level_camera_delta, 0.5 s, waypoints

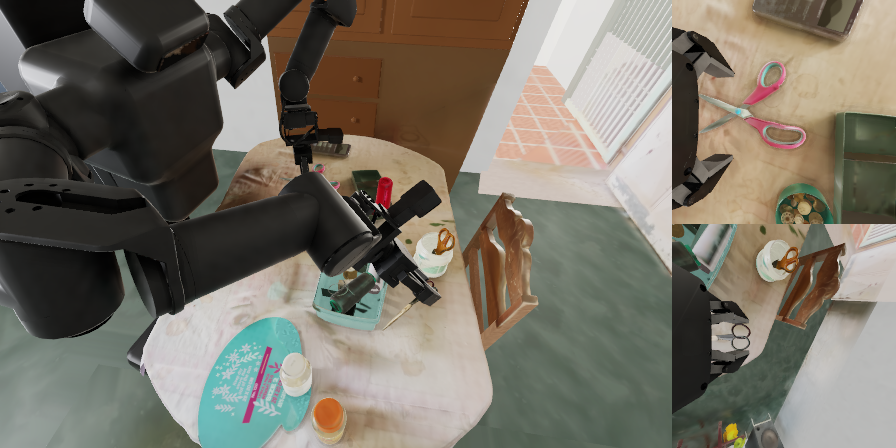R 167 499 314, 70 70 -14, 14 -33 -93, 45. L -100 667 845, 0 100 0, 19 0 -98, 106. Camera 695, 1 73 69, 100 -1 0

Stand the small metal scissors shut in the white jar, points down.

R573485658526477467455 L500500500500500500501
